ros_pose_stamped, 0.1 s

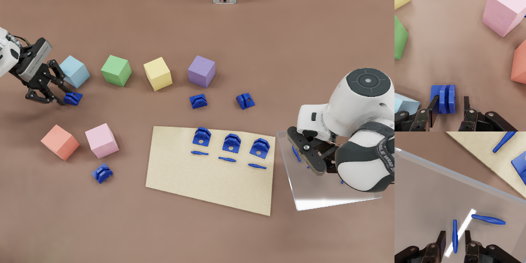R 372 -238 18, -1 0 -100, 84 54 0, 28. L 551 483 28, -13 -48 -87, -96 27 0, 36. Camera 2 13 876, 46 7 -88, 5 -100 -5
right_pose: {position: {x: 0.3718, y: -0.2381, z: 0.0180}, orientation: {x: -0.480, y: -0.877, z: 0.000, w: 0.004}}
right_gripper: {position: 0.0276}
left_pose: {position: {x: 0.5513, y: 0.4826, z: 0.0285}, orientation: {x: 0.585, y: -0.770, z: 0.154, w: 0.203}}
left_gripper: {position: 0.0355}

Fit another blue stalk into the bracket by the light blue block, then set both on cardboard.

right_pose: {position: {x: 0.3724, y: -0.2401, z: 0.0160}, orientation: {x: -0.481, y: -0.877, z: -0.003, w: 0.001}}
right_gripper: {position: 0.0281}
left_pose: {position: {x: 0.5554, y: 0.4802, z: 0.0259}, orientation: {x: 0.587, y: -0.767, z: 0.157, w: 0.207}}
left_gripper: {position: 0.0352}
